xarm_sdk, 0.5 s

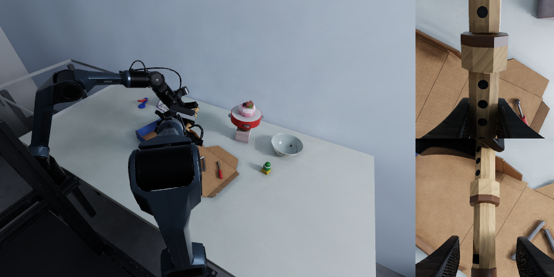R 323 -53 141, 55 33 -77, 31 -93 -18, 45. L 431 -10 129, 25 -44 -86, 22 -84 49, 20. Camera -109 -429 657, 63 39 -67, 52 -85 0
right.set_servo_cartesian([323.3, -53.4, 141.5, -166.9, -37.8, 10.2])
right.set_gripper_position(385)
left.set_servo_cartesian([431.5, -10.5, 128.5, 150.5, -6.5, 18.3])
left.set_gripper_position(170)

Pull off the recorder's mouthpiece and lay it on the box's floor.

right.set_servo_cartesian([335.6, -45.3, 127.7, -166.1, -38.2, 9.4])
right.set_gripper_position(392)
left.set_gripper_position(55)
